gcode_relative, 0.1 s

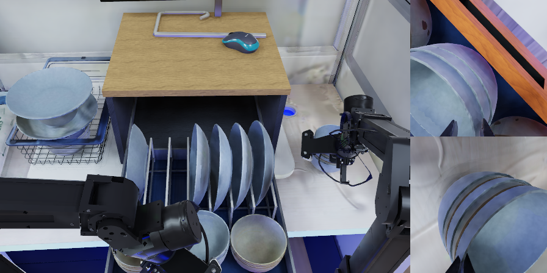R 363 -375 52, 51 -10 -86, 84 -17 52, 2. L 76 27 116, 31 -34 -89, -61 65 -46, 21. Camera -255 10 741, 71 -5 -70, -6 -100 1

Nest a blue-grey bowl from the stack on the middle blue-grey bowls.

T1 G91 G1 X0.2 Y0.4 Z1.4 A0.0 B0.0 C0.0 S0.0
T2 G91 G1 X-1.9 Y4.2 Z9.6 A0.0 B0.0 C0.0 S22.6
